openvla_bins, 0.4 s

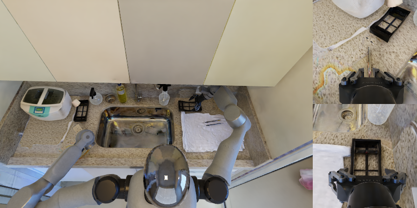R 261 16 1397, -50 43 75, 1 -86 50, 99. L -499 221 1216, -40 11 91, 73 -56 39, 25. Camera 1183, 2 -55 -83

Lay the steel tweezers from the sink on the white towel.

128 128 128 128 128 128 251 126 125 131 128 128 127 60
